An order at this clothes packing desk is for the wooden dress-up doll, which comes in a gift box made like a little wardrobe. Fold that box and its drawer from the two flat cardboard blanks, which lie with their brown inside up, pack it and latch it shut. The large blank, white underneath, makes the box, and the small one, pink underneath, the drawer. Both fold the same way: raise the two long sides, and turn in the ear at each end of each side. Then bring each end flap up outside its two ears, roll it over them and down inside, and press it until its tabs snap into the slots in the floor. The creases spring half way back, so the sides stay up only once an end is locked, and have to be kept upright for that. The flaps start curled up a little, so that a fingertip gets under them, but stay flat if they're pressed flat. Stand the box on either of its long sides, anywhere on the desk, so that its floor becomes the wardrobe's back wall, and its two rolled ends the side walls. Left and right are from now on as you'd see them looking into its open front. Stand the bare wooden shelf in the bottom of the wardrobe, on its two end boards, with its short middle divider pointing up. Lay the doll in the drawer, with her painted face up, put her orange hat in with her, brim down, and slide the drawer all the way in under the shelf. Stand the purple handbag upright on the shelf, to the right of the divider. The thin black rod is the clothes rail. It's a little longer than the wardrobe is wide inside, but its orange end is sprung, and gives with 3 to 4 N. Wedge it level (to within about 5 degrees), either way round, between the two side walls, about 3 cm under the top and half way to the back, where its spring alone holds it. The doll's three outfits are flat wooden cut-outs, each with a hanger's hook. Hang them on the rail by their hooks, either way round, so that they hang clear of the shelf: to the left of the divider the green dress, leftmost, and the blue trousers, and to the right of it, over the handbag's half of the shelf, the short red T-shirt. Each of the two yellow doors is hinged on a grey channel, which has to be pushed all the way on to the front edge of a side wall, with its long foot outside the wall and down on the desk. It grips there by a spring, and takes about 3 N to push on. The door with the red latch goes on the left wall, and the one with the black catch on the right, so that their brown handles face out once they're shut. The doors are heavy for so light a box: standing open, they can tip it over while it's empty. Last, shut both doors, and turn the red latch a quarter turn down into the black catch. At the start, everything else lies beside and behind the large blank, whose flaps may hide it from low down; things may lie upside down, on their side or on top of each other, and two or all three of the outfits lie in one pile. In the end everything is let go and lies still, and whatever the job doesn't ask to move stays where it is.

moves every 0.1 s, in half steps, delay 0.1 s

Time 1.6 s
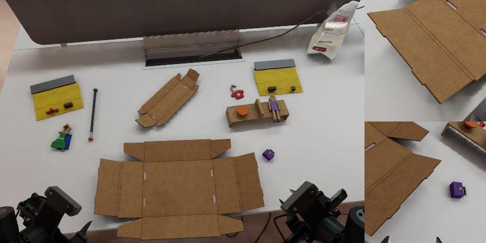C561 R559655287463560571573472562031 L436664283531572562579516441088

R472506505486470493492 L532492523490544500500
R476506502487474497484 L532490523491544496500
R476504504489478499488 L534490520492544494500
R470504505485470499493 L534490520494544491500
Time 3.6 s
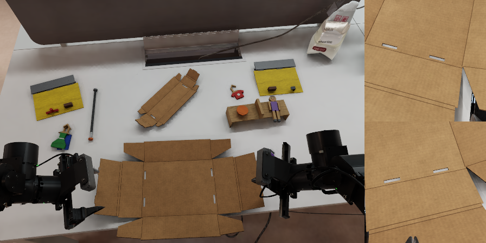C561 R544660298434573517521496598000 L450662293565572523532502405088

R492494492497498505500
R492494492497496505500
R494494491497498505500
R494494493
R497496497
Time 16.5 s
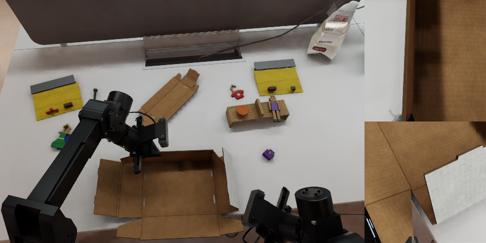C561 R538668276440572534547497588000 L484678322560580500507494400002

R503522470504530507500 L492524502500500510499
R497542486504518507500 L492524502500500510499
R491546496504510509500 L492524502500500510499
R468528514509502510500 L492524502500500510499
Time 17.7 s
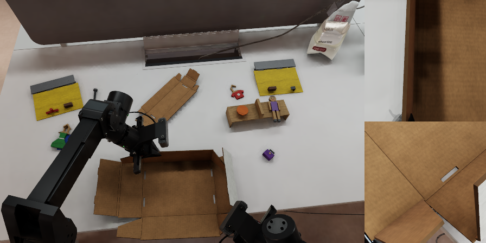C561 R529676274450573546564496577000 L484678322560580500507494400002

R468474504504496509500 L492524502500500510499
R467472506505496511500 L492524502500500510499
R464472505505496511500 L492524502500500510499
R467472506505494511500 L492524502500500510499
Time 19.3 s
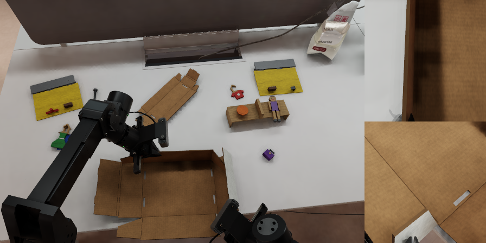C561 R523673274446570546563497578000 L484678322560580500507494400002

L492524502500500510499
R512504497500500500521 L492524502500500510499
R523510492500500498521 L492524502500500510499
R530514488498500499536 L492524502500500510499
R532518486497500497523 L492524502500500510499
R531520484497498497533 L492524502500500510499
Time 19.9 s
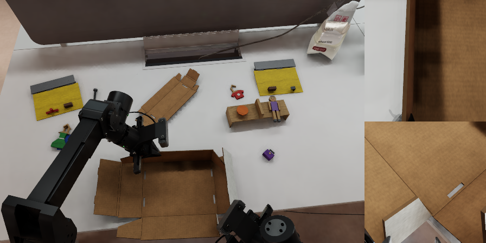C561 R526673274446569547564498577035 L484678322560580500507494400002

R533522484497498495523 L492524502500500510499
R535524485499500494526 L492524502500500510499
R537524485499502494516 L492524502500500510499
R518534491508514492512 L492524502500500510499
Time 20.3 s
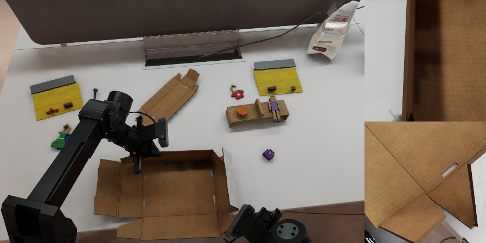C561 R531675272446570547564498577069 L484678322560580500507494400002

R500544500516524488505 L492524502500500510499
R495534514517536492505 L492524502500500510499
R498514525516544496500 L492524502500500510499
R499500527504542507500 L492524502500500510499
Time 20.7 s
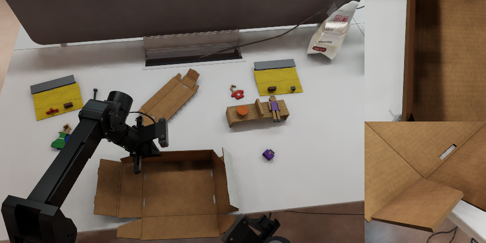C561 R531682271457569558572487568082 L484678322560580500507494400002

R502494526495540514500 L492524502500500510499
R504486526485526522500 L492524502500500510499
R509482529480518528500 L492524502500500510499
R508480531479516530500 L492524500499500511499
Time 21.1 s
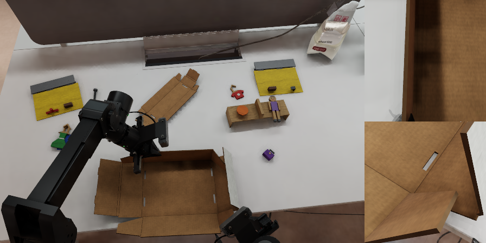C561 R530680275460568562583499555083 L484678322560580500507494400002

R504484532478516528500 L492524500499502511499
R501488537482518519500 L492524500499502511499
R498494542485520514500 L491524498499500511499
R492500533495500503484 L491524496499500511499
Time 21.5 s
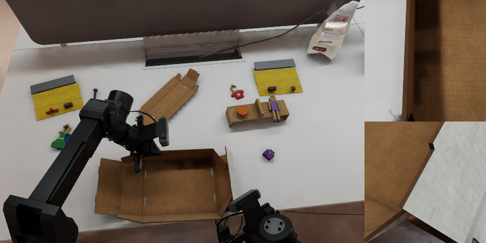C561 R529677281454568557586519546083 L484678323560580500507494400002

R488502526504480499484 L491524498499500511499
R488500519512468491491 L491524498499500511499
R485494514517464487500 L491524498499502511499
R484492510523466484491 L491524496499502511499
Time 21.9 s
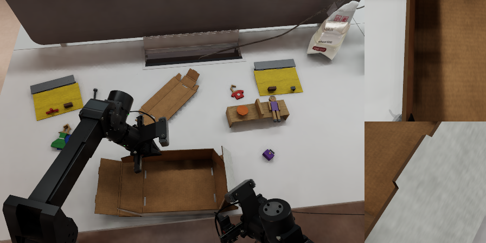C561 R527678285449569551581519556068 L484678323560580500507495400002

R485490506522466482491 L491524496499500511499
R485490506522466482492 L491524496498500509499
R487490505522466480500 L491524496498500509499
R485492506517462485500 L491524496499500511499
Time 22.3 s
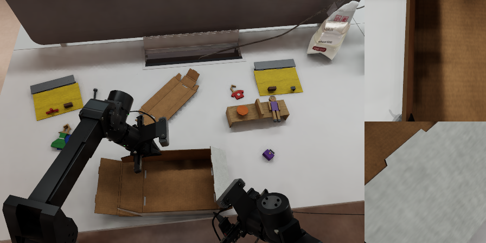C561 R525677286445569548569504573058 L484678323560580500507495400002

R485492506514460490500 L491524496499500511499
R484492504511458493494 L491524496498500509499
R482492502511456493494 L491524496498500509499
R486494501507470496500 L491524496497500511499
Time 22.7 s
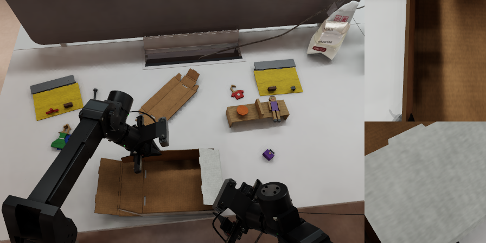C561 R523676287440570538549495587054 L484678323560580501507495400002

R492496500506486499500 L491524496497500511499
R494496500502494501500 L491524496496500509499
R494496500 L491524496496500509499
R494496500 L491524496499500511499
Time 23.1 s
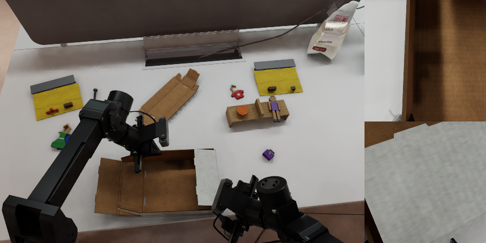C561 R523676287438570535542492590052 L484678323560580500507495400002

R494496500 L491524496499500511499
R494496500 L491524496497500511499
R496496499 L491524496496500509499
R496496499 L491524496496500509499
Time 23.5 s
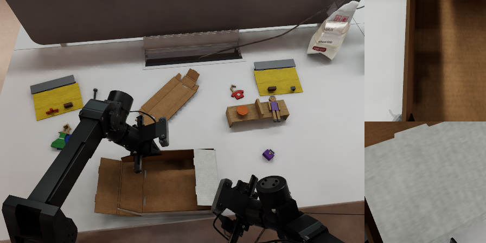C561 R523676287438570534541492591052 L484678323560580501507495400002

R496496499 L491524496496500509499
R496498499 L491524496496500509499
L491524496496500509499
L491524496496500509499
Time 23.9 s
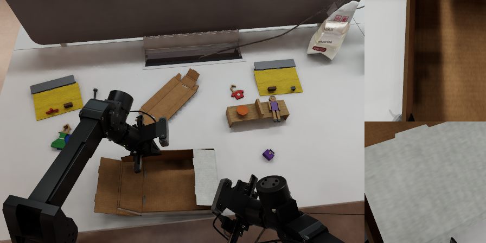C561 R522675287437570534541492591052 L484678323560580500507495400002

L491524496498500509499
L491524496499500511499
R500500490498490500511 L491524496498500509499
R500500482494478501511 L491524496496500509499
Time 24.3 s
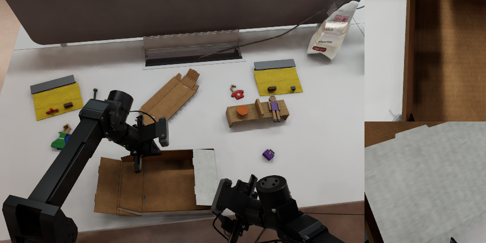C561 R522675287437570534540492591054 L484678323560580500507495400002

R501500485494482501507 L491524496497500511499
R501502489498490500500 L491524496497500511499
R500500490485500508500 L491524496496500509499
R500496492473504517500 L491524496496498509499
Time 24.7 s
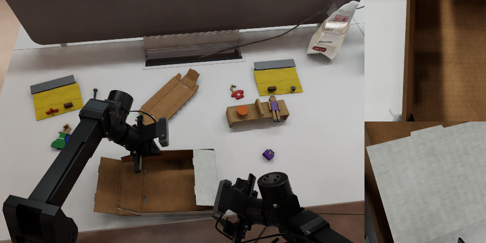C561 R522675286433569528533494594063 L484678323560580500506496400002

R500494490464508521500 L491524496496498509499
R499494488462508522500 L491524496496498509499
R499494488462508522507 L491524496496500509499
R499494488462510522506 L491524496496500509499
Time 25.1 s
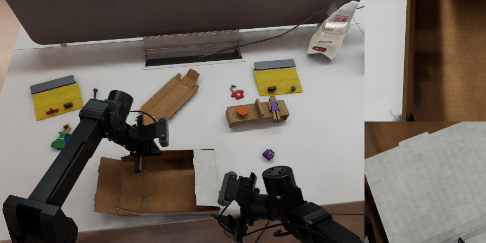C561 R522673286426564519536515592064 L484678323560580500506496400002

R500494490460510520500 L491524496496498509499
R500494492460512520500 L491524496496498509499
R502494491459512518507 L491524496496498509499
R500494492459512516507 L491524496497498511499
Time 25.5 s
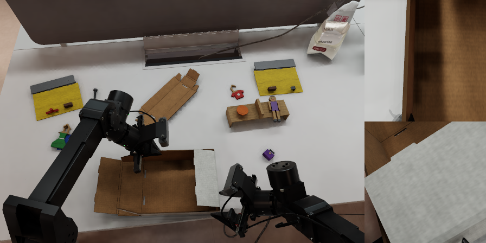C561 R521671286418556512539539584070 L484678323560580500506496400002

R501494496459514516509 L491524496497498511499
R503496497458514514505 L491524496497500511499
R503498503460520512500 L491524496497500511499
R502502508463526507500 L491524496496498509499
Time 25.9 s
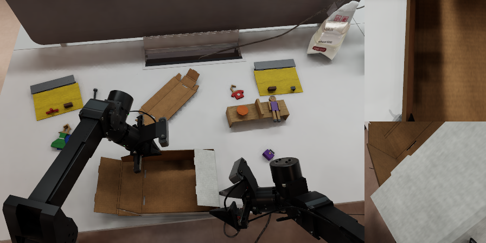C561 R520668287413548507539561569080 L484678323560580500506496400002

R502504516466532504495 L491524496496498509499
R503508520467534500495 L491524496497498511499
R502508524468536498492 L491524496497500511499
R503508528470538497495 L491524496497500511499
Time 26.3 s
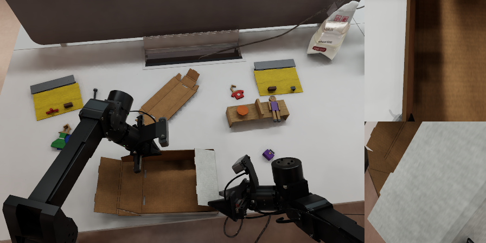C561 R520668289412545512545575549074 L484678323560580500506496400002

R502512526478534485492 L491524496496498509499
R504514524481530474494 L492524494496498509499
R503516522482526467491 L492524494496498509499
R505514519484524467494 L492524494496500509499
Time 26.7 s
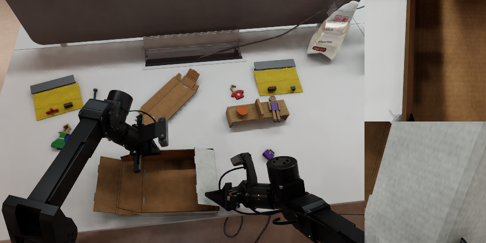C561 R519668292418554519558576530065 L484678323560580501506497400002

R505514519484524469491 L494524493494500510499
R505512519484524469493 L494524491494500510499
R507512519484524469490 L494524491494500510499
R507510519484522469493 L496524491494500510499
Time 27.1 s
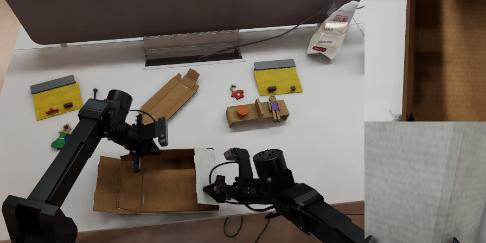C561 R518670295432570521573567514054 L484678324559580501506497400002

R506508515490516478500 L496524491494498508499
R506506509497510488500 L495524489494498508499
R508508506503506487494 L495524489494500508499
R508512508503504479494 L496524491492500508499
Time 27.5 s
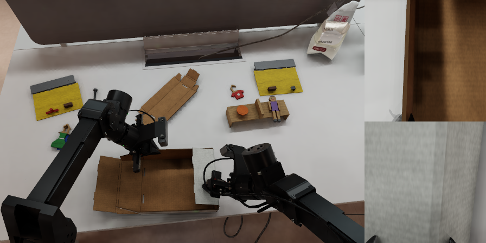C561 R518670296441578521581559505049 L484678324559581502506498400002

R508514506503504472494 L495524489492500508499
R510516506503504472500 L497524488492500508499
R512518505504504468495 L497524488494500508499
R512522505503502464500 L497524488494500508499
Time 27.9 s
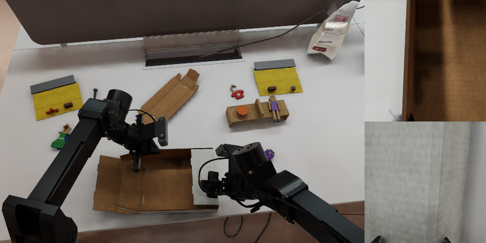C561 R518671297452585522588548505043 L484678324559581502506498400002

R513524503502502460494 L497524488494500508499
R513526503502504458500 L497524488492500508499
R515528501502504460492 L497524488492500508499
R518528500501504463494 L497524486492498508499
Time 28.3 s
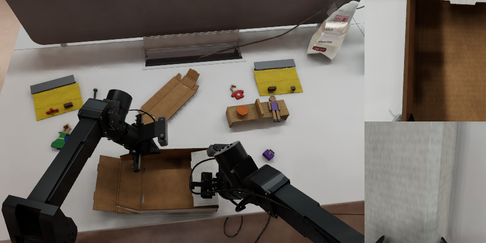C561 R518673297472593524596528507037 L484678324559581502506498400002

R518526498500504465491 L497524486494498508499
R519528495500504465493 L497524488492498508499
R519522495498502476495 L497524488492498508499
R521520495498502482484 L497524486492498508499
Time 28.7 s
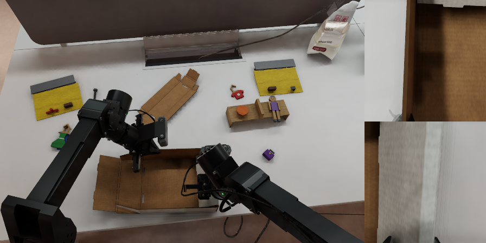C561 R518675298488596526599511508029 L484678324559581502506499400002

R525522494498504482485 L497524488492498508499
R523524494497504480491 L497524488490498509499
R519522493498502484500 L497524486490498509499
R518518491497502488500 L497524486489498507499
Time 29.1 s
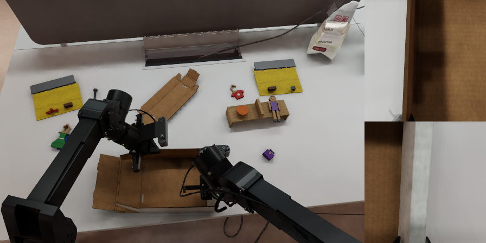C561 R520677298496596527600502507016 L484678324559581503505499400002

R518516491496502491500 L497524486489498507499
R518516491496502491500 L497524486489498507499
R518516491496502491500 L497524486489498507499
R518516491496502491485 L497524486489496507499
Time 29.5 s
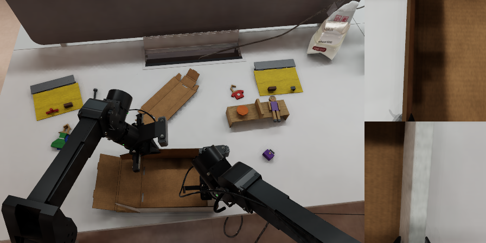C561 R520677299497596527600501507015 L484678325559581503505499400002

R518512491496502493485 L496524484489496507499
R515510492497502495490 L497524486489496507499
R515510492497500495491 L497524486487496507499
R513508493497500495491 L497524486487496507499
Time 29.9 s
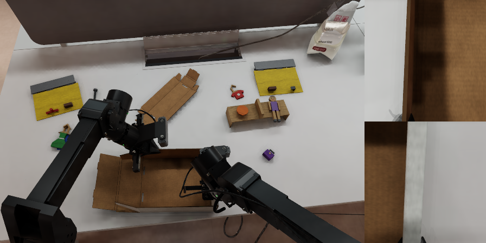C561 R521678299498596527600500506010 L484678324559581503505500400002

R513508493497500495491 L497524486489496507499
R513508493497500495491 L497524486489496507499
R513508493497500495491 L497524486489496507499
R512508491495500495492 L497524486489496507499
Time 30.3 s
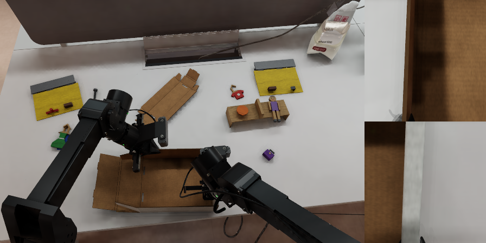C561 R521678299498596528600500506008 L484678324559581503505500400002

R512508491495500495492 L497524486489496507499
R510508491495500495492 L497524486489496507499
R510506491 L497524486487496507499
R509506494 L497524486487496507499
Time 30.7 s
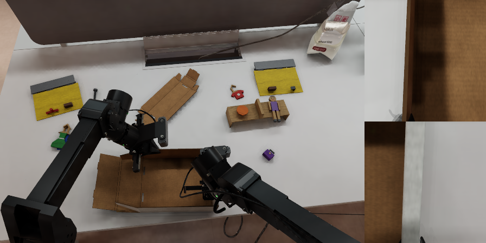C561 R521678299498596528600500506008 L484678324559581503505500400002

R509506494 L497524486489496507499
R509506494 L497524486489496507499
R509506494 L497524486489496507499
R509506494 L497524486489496507499
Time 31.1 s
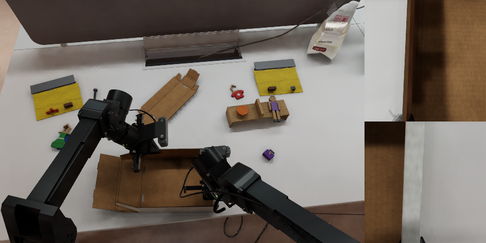C561 R521678299498596528600500506008 L484678324559581503505500400002

R509506494 L497524486489498507499
R509506494 L497524486489498507499
R509506494 L497524486489496507499
R509506494 L497524486489496507499
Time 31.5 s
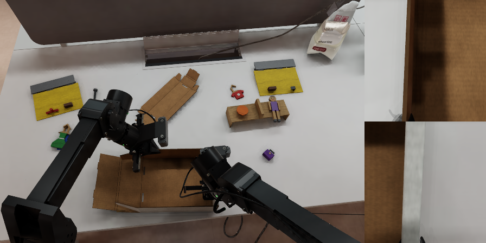C561 R521678299498596528600500506008 L484678324559581503505500400002

R509506494 L497524486489498507499
R509506494496500493492 L497524486489498507540
R509508494497500488492 L497524486487498507540
R509508494498500490492 L499512488490498502540
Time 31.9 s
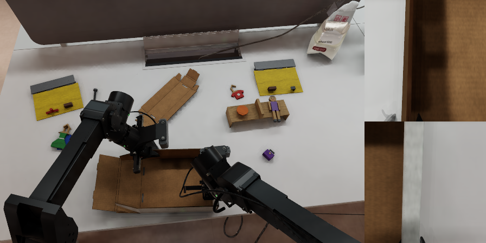C561 R521678299499596527600499506008 L483682323556583500506496400022

R509506494498500492493 L500482500501498498522
R509506496499500494493 L472476505510498498509
R509506496499500494493 L443476502516498498500
R511506495499502494493 L437484503516498498500
